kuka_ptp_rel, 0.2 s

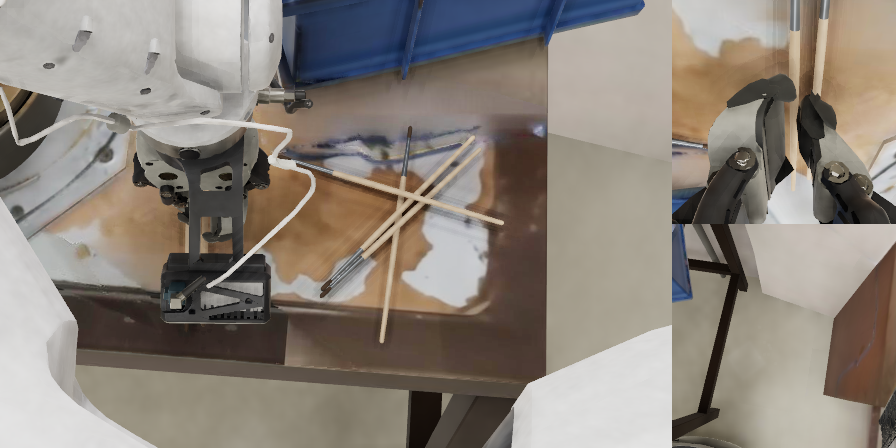R joints -67 -41 79 -135 -50 30 75, 455 -237 298, 81 13 -57, 17 -99 1, 120. L joints -21 -52 60 -101 123 -30 19, 349 272 21, 0 -1 -100, -9 100 -1, 3. Camera -16 200 845, 40 -3 -92, 7 -100 6

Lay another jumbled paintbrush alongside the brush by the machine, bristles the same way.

L: PTP_REL {A1 0.81, A2 -0.20, A3 0.04, A4 0.80, A5 0.21, A6 0.54, A7 -0.16}
L: GRIP(1.3)
